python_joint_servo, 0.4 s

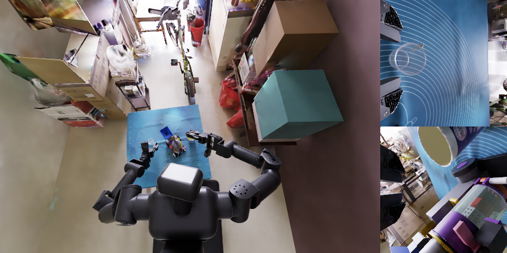R joints -48 -55 82 -106 84 -3 1, 451 -21 211, 47 77 -43, -47 63 62, 17. L joints 11 43 -23 -102 53 18 29, 414 296 38, 72 3 -70, 4 -100 0, 55. Camera 74 -34 1341, 35 0 -94, -2 -100 -1
right.servo_j([-0.831, -0.964, 1.437, -1.857, 1.460, -0.055, 0.011])
right.gripper.move(0.017)
left.servo_j([0.192, 0.749, -0.405, -1.783, 0.918, 0.308, 0.499])
left.gripper.move(0.055)

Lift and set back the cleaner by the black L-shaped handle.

right.servo_j([-0.729, -1.155, 1.474, -2.131, 1.674, 0.157, 0.137])
right.gripper.move(0.028)
left.servo_j([0.257, 0.789, -0.378, -1.865, 0.944, 0.309, 0.535])
left.gripper.move(0.056)
